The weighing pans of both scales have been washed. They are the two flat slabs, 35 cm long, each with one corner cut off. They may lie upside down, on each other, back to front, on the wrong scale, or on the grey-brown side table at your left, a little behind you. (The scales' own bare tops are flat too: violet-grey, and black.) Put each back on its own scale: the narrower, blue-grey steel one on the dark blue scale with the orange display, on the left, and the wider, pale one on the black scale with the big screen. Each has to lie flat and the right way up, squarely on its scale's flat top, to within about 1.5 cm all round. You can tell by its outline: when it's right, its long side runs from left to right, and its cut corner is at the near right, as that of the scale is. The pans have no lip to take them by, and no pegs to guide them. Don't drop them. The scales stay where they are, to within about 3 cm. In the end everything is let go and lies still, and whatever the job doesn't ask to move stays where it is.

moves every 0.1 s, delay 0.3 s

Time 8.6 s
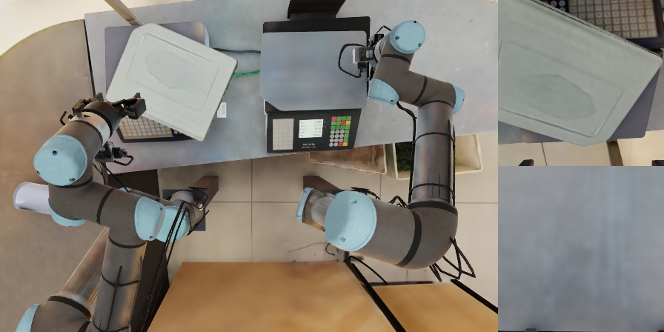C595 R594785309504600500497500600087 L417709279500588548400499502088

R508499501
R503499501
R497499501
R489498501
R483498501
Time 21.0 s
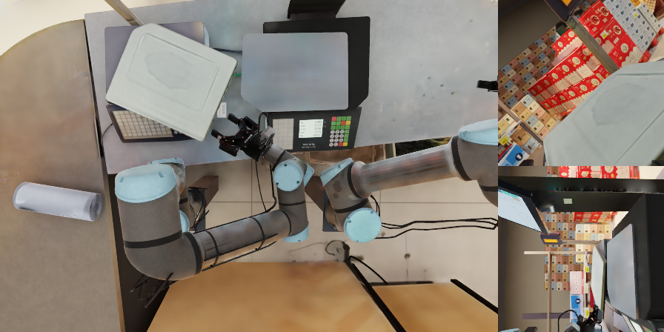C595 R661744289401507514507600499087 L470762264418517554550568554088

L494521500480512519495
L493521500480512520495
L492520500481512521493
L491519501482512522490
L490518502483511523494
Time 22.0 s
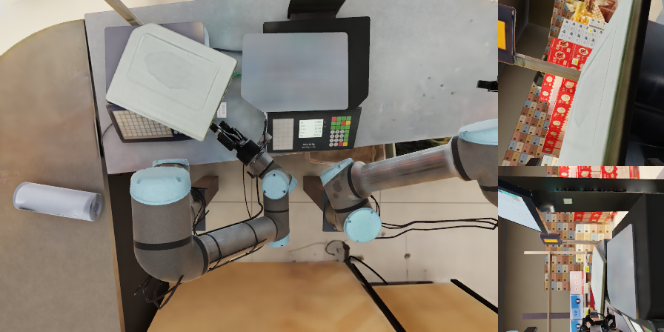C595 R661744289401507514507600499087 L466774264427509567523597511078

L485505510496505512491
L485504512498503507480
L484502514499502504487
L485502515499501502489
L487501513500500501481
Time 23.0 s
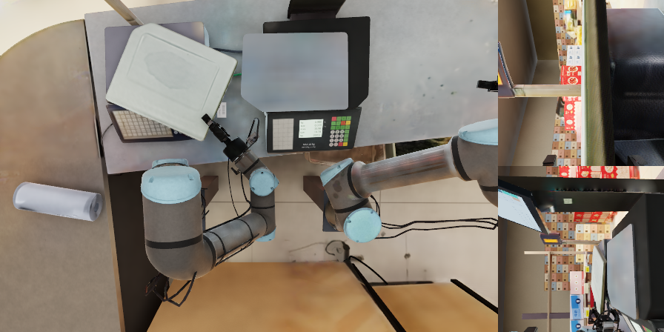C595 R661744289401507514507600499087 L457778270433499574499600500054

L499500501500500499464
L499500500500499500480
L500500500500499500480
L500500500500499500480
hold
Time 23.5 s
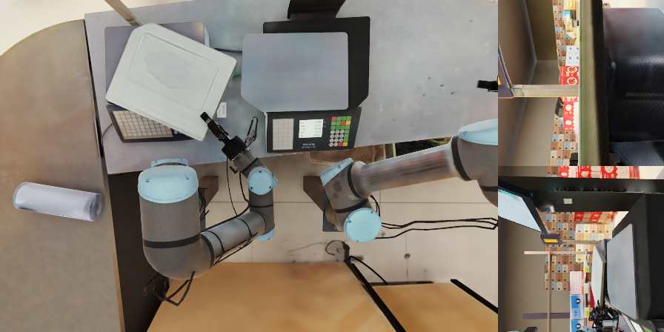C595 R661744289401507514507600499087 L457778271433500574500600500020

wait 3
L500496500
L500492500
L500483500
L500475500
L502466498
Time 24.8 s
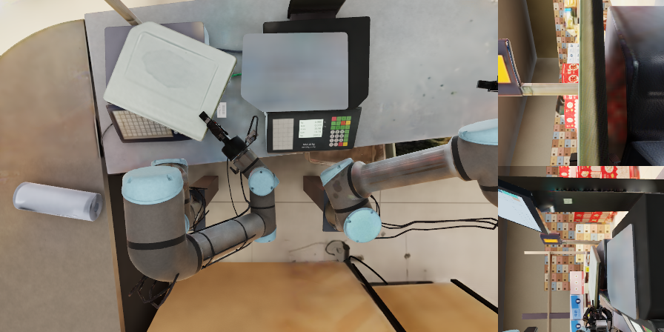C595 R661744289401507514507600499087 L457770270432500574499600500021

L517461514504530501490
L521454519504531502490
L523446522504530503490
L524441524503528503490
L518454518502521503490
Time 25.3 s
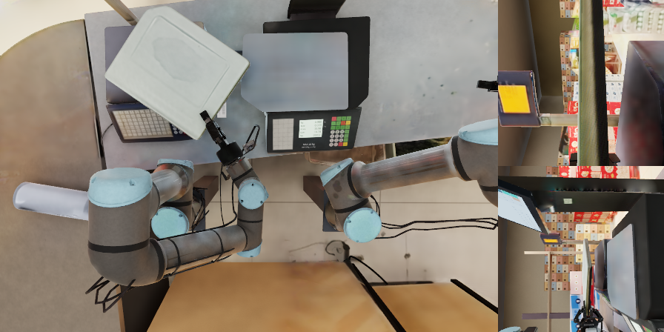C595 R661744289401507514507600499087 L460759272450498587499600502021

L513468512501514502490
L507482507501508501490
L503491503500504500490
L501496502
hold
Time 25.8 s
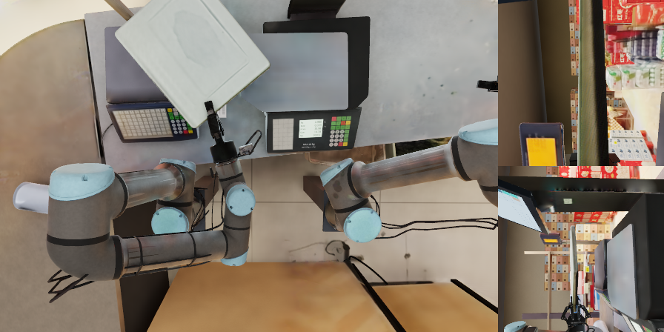C595 R661744289401507514507600499087 L466745278474494596497600506021

hold
hold
hold
hold
hold
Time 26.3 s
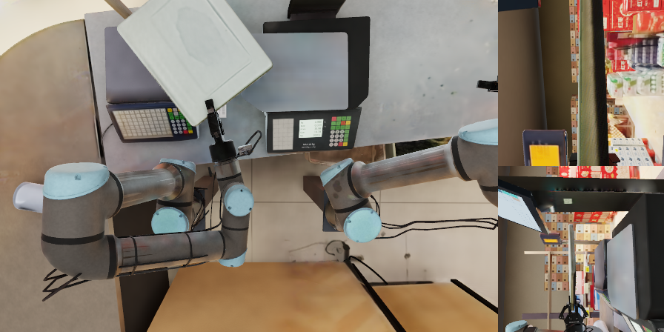C595 R661744289401507514507600499087 L467743278477494597497600506021

L501501500
L501500503500501501490
L502498506499503501490
L504497511498506501490
L505495515497509502490
L506494519496512502490
L506493521495515502490
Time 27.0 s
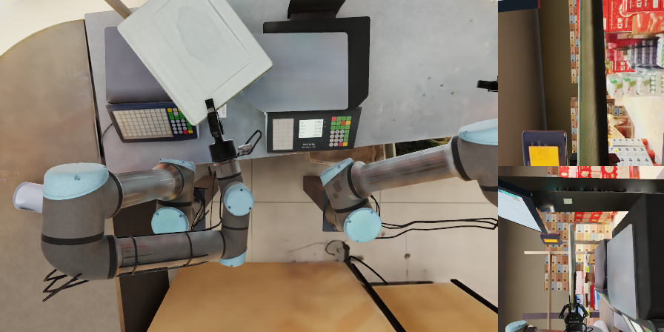C595 R661744289401507514507600499087 L467743279477494597497600505021

L506493522495517502490
L506493521494519503490
L505494519493521503490
L505495516492523503490
L504496511492524503490
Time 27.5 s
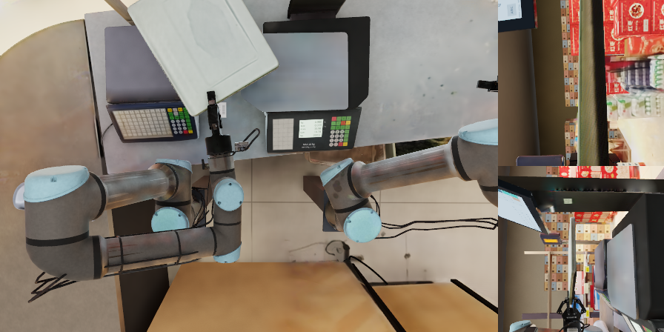C595 R661744289401507514507600499087 L469741285490498599496600502021

L502498504491525502490
L501499497491526502490
L499500489491527501490
L497501481491528501490
L495502472491528501490
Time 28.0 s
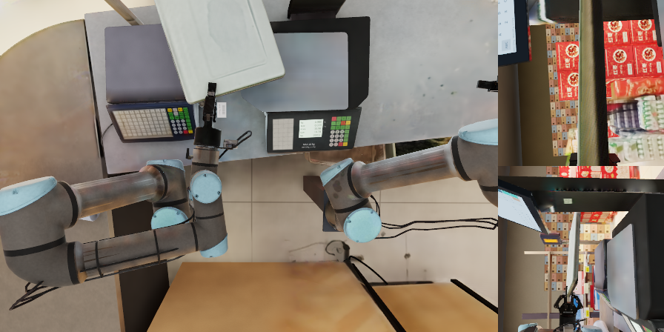C595 R661744289401507514507600499087 L470740289514506599492600495021

L494502463491528500490
L493503455491528500490
L492503448491528499490
L491503442492527499490
L490503437492526498490
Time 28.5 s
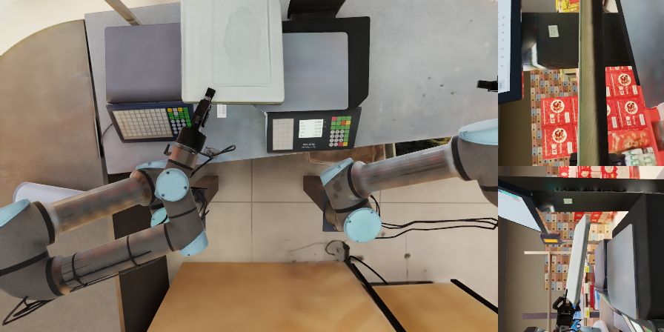C595 R661744289401507514507600499087 L469740284541516590488599488021

L490502434493525498490
L490502433493524497490
L490502433493522497490
L490501435494520497490
L491501439495518497490
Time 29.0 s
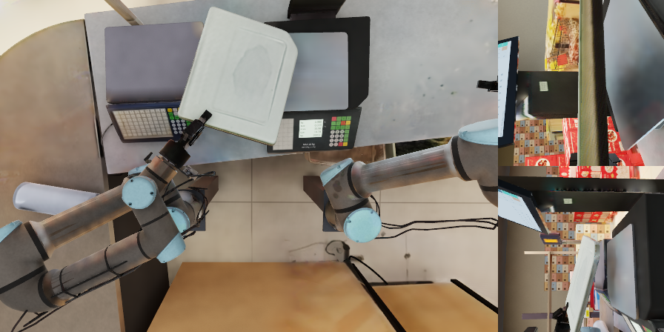C595 R661744289401507514507600499087 L467741269562522575485598484021

L492500444496516497490
L494499451497514497490
L495498460497511498490
L497499471498508498490
L498499481499505499490
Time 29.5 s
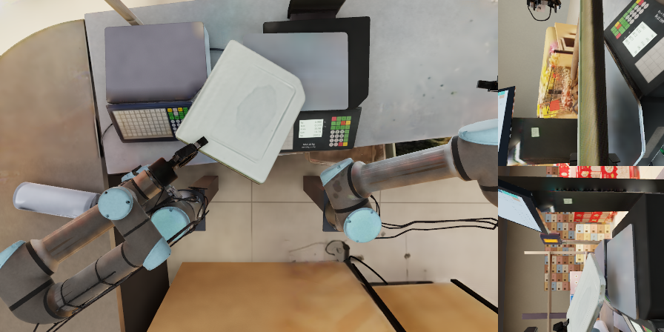C595 R661744289401507514507600499087 L464742250577525559484597480021

L499498489499503499490
L500498494
L500498497
L501498499
L501497499
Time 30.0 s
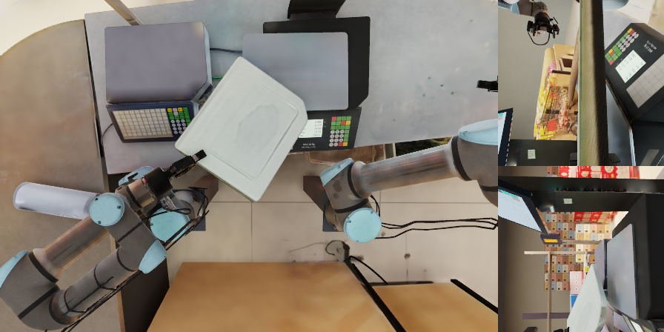C595 R661744289401507514507600499087 L463742240582525551483596479021

L501497500
L501498500
hold
hold
hold
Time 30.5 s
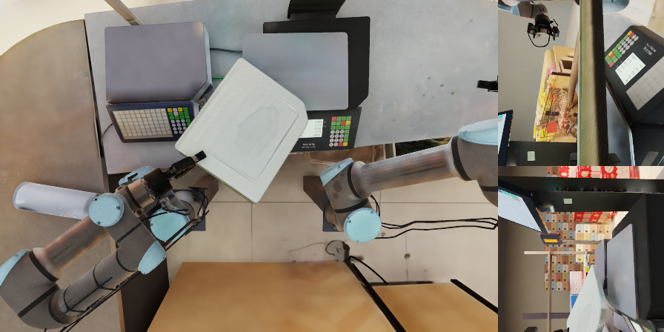C595 R661744289401507514507600499087 L463742239583525550483596479021

hold
L502499500
L507493502500501499490
L516484504501503499490
L528473507501505497490
L542463510501507496490
L555454515501509495490
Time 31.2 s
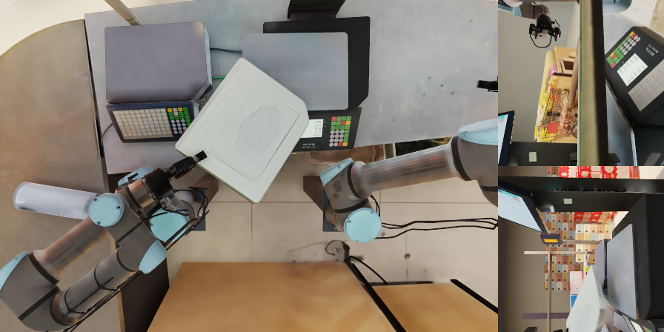C595 R661744289401507514507600499087 L463741239583524550484597479021

L568447521501511493490
L581443527501514493490
L591443535502515492490
L600447542502516492490
L607454549503517491490
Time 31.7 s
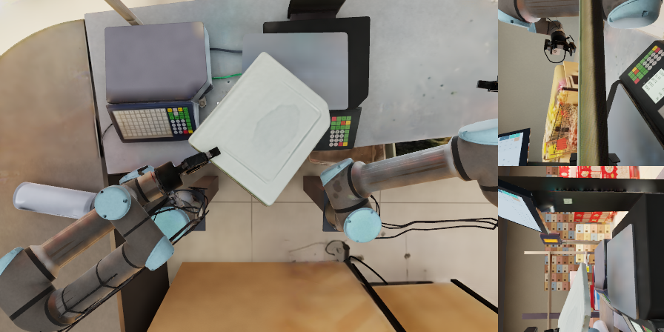C595 R661744289401507514507600499087 L477729243588520543487597481021

L613464556503518491490
L587477544503514493490
L589487548503515493490
L590498552504515494490
L596509559504517493490
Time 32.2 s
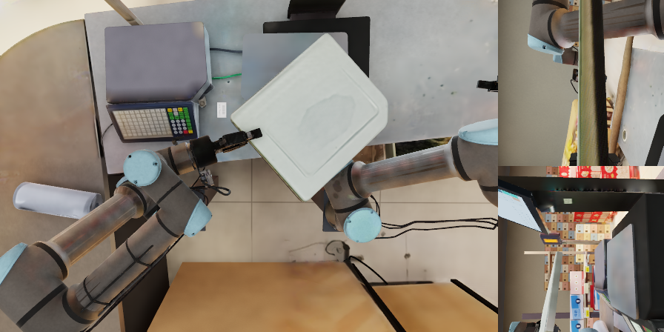C595 R661744289401507514507600499087 L507714256595511528493599486021

L599522565505518493490
L597536567505518493490
L590550565505518494490
L581560562506517495490
L570568556506516495490
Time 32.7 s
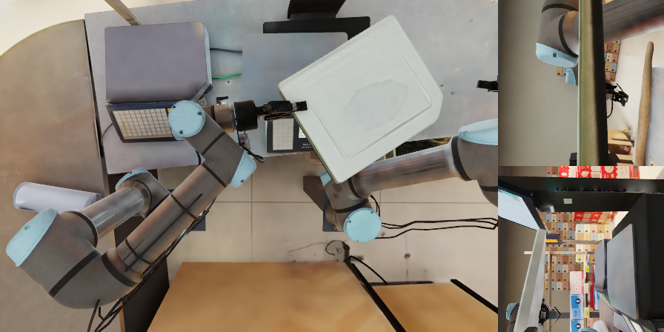C595 R661744289401507514507600499087 L535713272599503512498600490021

L559571550505515496490
L549570542505513496490
L538565535504511497490
L529555527503509498490
L519542519502506499490
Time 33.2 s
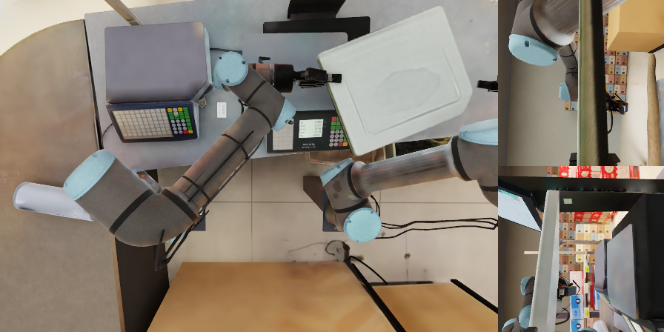C595 R661744289401507514507600499087 L559730290600497494503600496021

L512527512501504499490
L506516506
L503509503
L501505501
L501503501
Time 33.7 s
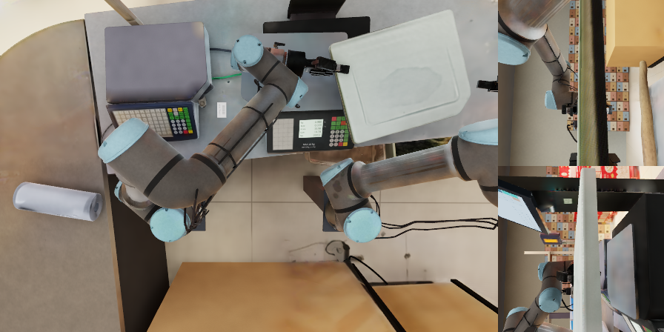C595 R661744289401507514507600499087 L567745298599495485505600499021

hold
hold
hold
hold
hold
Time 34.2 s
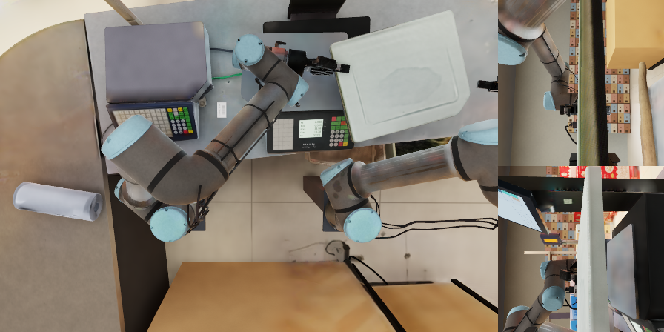C595 R661744289401507514507600499087 L568746299599494485505600499021

R494501501500498501493
R489502502500496503493
R483504502500495504493
R479505502500494504490
R478506502500494504490
R477506502500494504492
R477506502500494504492
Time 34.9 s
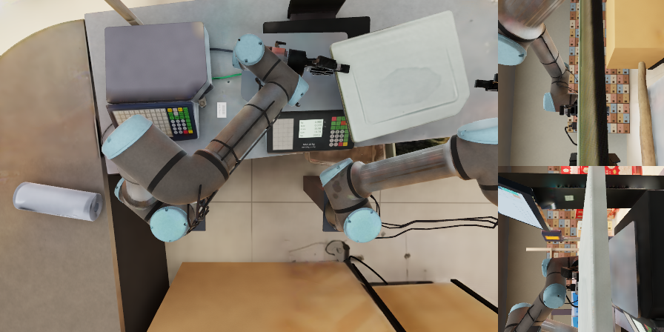C595 R659744290401506511505600499081 L568747299599495485505600499021

R478505502500494504494
R482504502500496503500
R484503502500497502490
R485502501500498501490
R485501501500499501490
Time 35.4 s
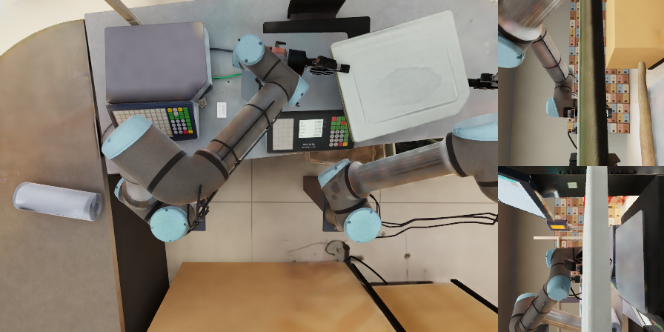C595 R652745290400502505501600499073 L568747299599495485505600499021

R485500501
R486500501
R488499501
R489499501500500500489
R490499501500500499489
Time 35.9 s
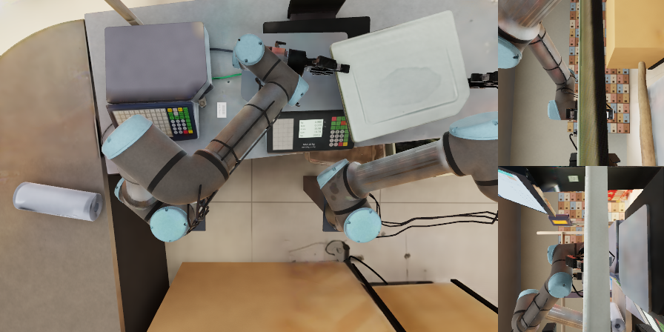C595 R648746291400500503500600499062 L568747299599495485505600499021

R490499501500500499489
R491500500
R491500500
R492500500
R493499501
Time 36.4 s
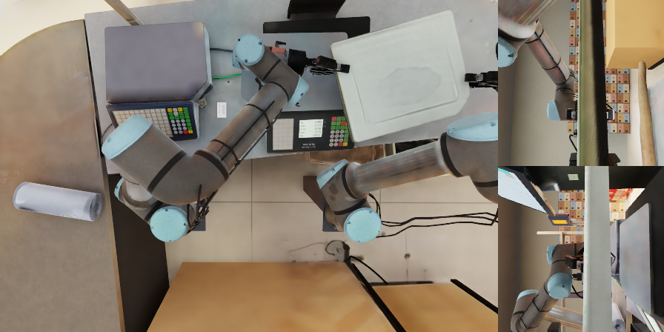C595 R644746291400500503500600499054 L568746299599495485505600499021

R494499501
R494499501
R495499501
R495500500
R495500500
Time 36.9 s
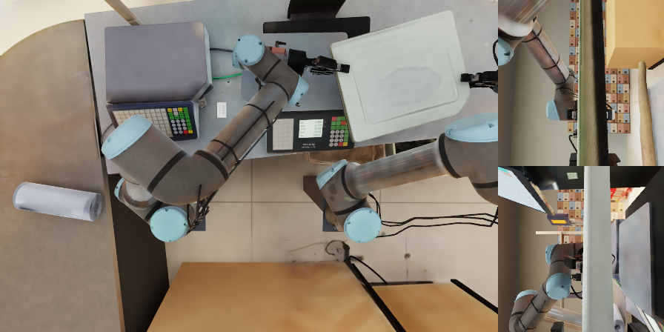C595 R642746291400500503500600499051 L568746299599495485505600499021

R495500500
R495499500
R495499501500500500495
R495499501500500500495
R495499501501500500495
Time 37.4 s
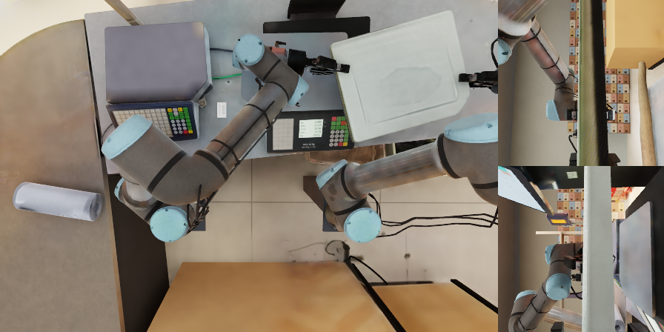C595 R641746291400500503500600499051 L568746299599495485505600499021

R495500500
R496500500
R497500500500500500460
R498499500500500500460
R499499501500500500460
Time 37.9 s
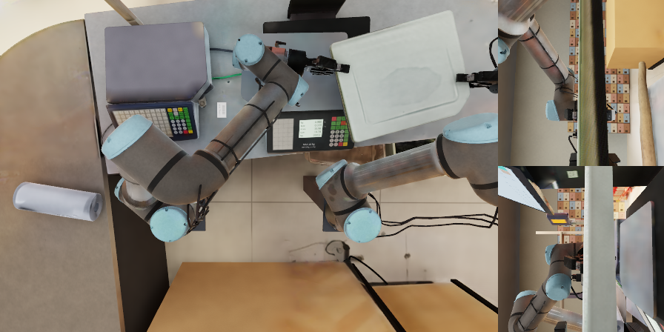C595 R640746291400500503500600500047 L568746299599495485505600499021

hold
R500499500500500500463
R500499500500500500475
R500499500500500500475
R500499500500500500475
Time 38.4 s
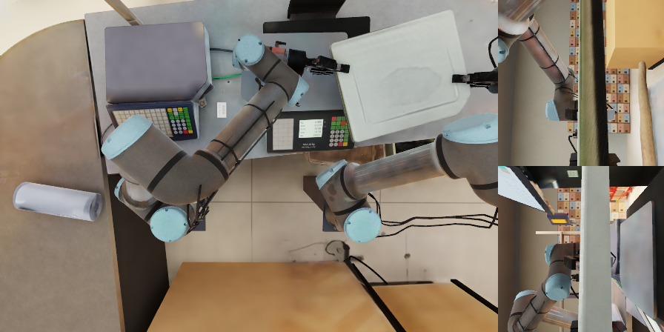C595 R639746291400500503500600500025 L568746299599495485505600499020

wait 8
R500499500500500503490
R500499500500500506490
R500499500500500506490 L500500500500500500540
R500500500500500505490 L500500499500500500540
R500500500500500503490 L500500499500500500540
L500500499500500500540
L500501499500500501535
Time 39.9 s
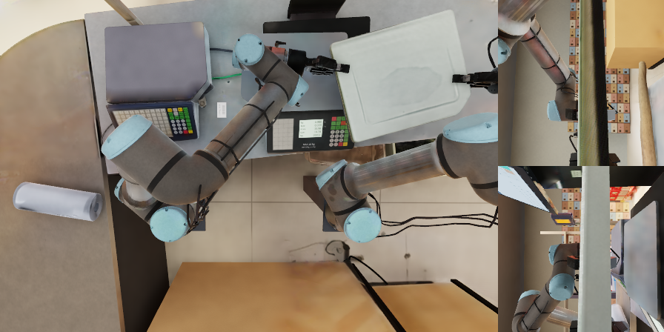C595 R639746291400498503498600500025 L568746299599495485505600499020

L500502500500500501518
hold
hold
hold
hold
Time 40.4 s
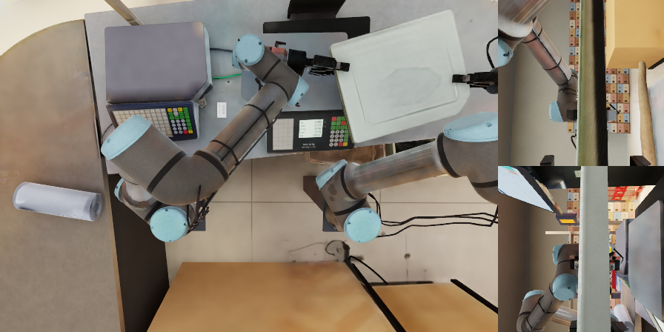C595 R639746291400495503495600500026 L568746299599495485505600499061

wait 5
L495500500
L492500501
L488500501500499501500
L487500501
L486499501501499502500
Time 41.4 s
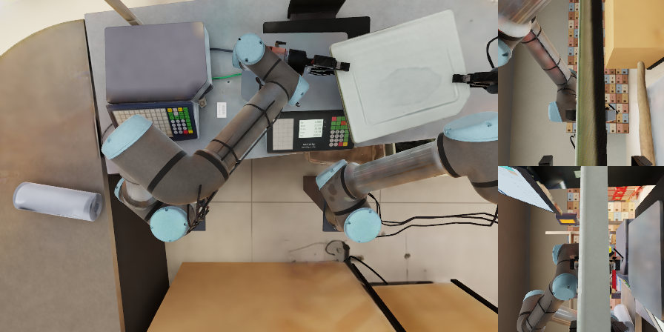C595 R639746291400495503495600500026 L568746299599495485505600499062

L487499501
L489499501
L490499501501500501508
L490499501500500501508
L491499500500500501508
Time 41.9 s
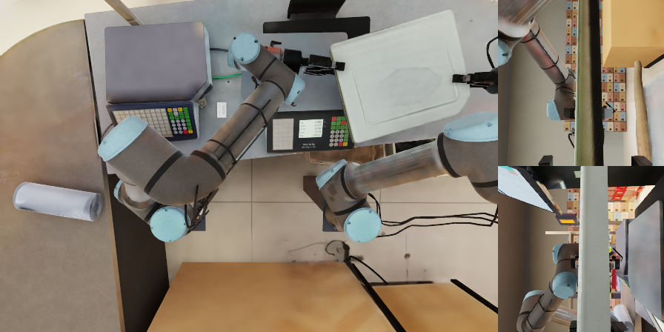C595 R639746291400495503495600500026 L564747299599497485503600500062

L491499500500500501508
L492499500
L493499500
L493499500
L494499500
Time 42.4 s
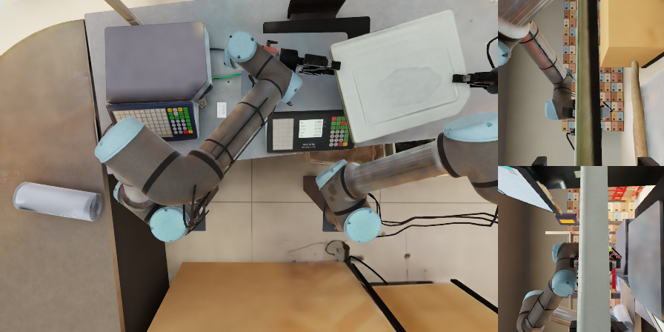C595 R639746291400496503496600500026 L562747300599498485502600500070

L494498500501500501500
L495498500
L495498500
L495498501
L495498501
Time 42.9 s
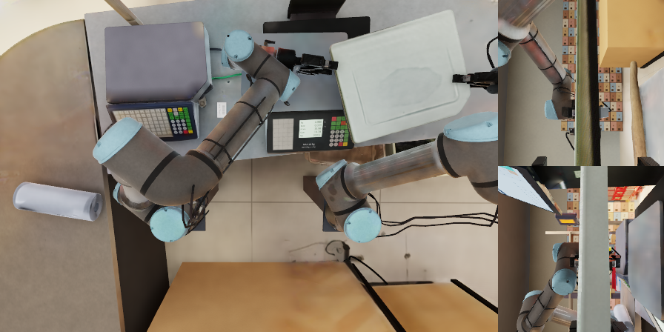C595 R639746291400496503496600500026 L560747300599498485502600500070

L495498501
L495498500
L495498500
L495498500500500501500
L496499500
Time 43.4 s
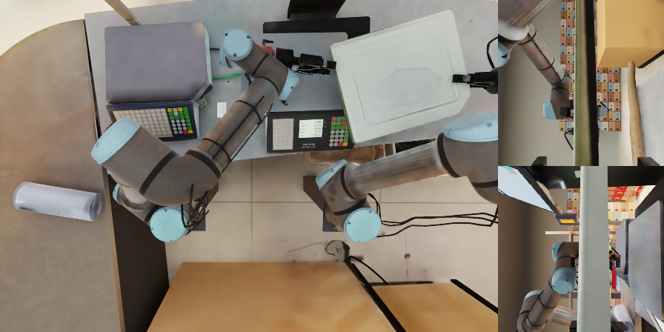C595 R639746291400495503495600500026 L558747300599499485501600501070

L497499500
L498498500
L499498500
L499498500
L500498500
